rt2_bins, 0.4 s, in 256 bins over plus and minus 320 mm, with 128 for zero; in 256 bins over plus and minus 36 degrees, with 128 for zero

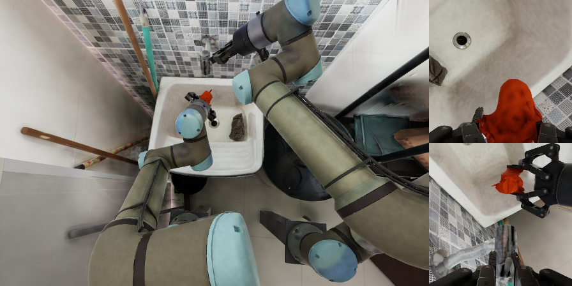R 602 161 313, 8 68 -73, -86 42 30, 18. L 529 212 117, 60 1 -80, 51 77 38, 54. Camera 176 102 909, 22 6 -97, 8 -100 -4

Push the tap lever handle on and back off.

0 129 128 128 132 128 141 202 128 128 128 128 128 128 214
